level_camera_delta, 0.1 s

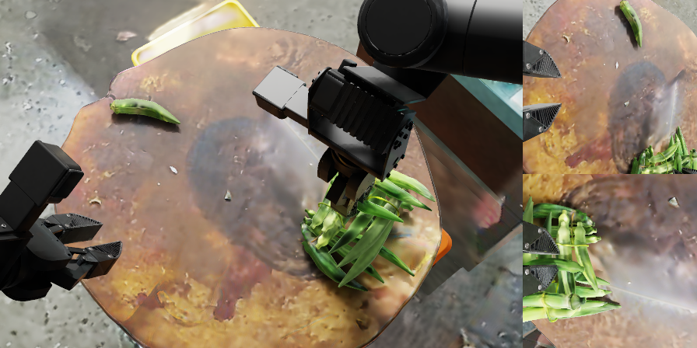R 123 739 287, 10 99 -1, 63 -6 77, 14. L -191 685 211, 33 87 37, 74 1 -68, 32. Camera 957, 0 92 40, 100 0 0

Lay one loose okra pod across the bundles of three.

R501499502501500500494 L500500500500500500501
